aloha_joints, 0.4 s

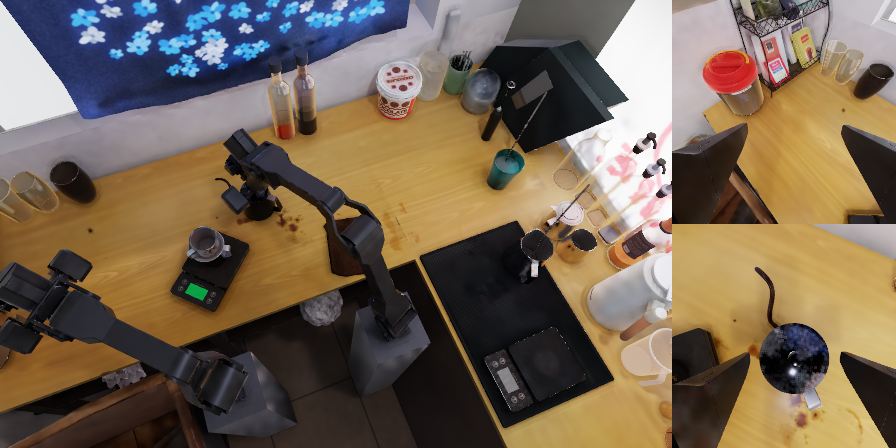R joints 26 115 97 -46 0 -1, 437 2 117, 39 18 -90, 44 -90 1, 83. L joints 45 69 74 -44 0 0, 248 461 291, 55 56 -62, 71 -70 -1, 86. Camera -195 17 1143, 40 -15 -90, -36 -93 0
[0.790, 1.205, 1.294, -0.760, -0.003, 0.006, 1.00, 0.452, 2.005, 1.691, -0.811, 0.005, -0.010, 0.97]

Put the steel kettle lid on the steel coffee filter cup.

[0.790, 1.205, 1.294, -0.760, -0.003, 0.006, 1.00, 0.451, 2.002, 1.687, -0.808, 0.006, -0.009, 0.77]
